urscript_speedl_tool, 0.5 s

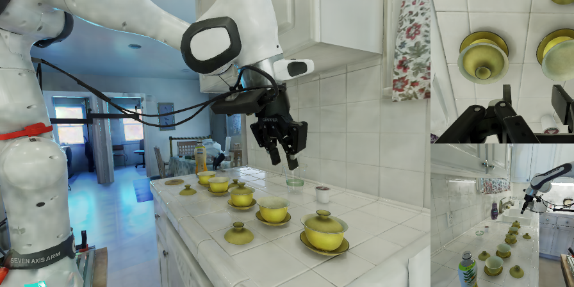R 147 88 452, 26 95 19, -48 -5 88, 46. Camera 280, 0 9 100, 100 5 0

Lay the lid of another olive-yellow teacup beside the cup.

speedl(in_tool([-0.025, -0.060, 0.080, 0.01, 0.01, 0.00]), a=5)
rq_move(121)
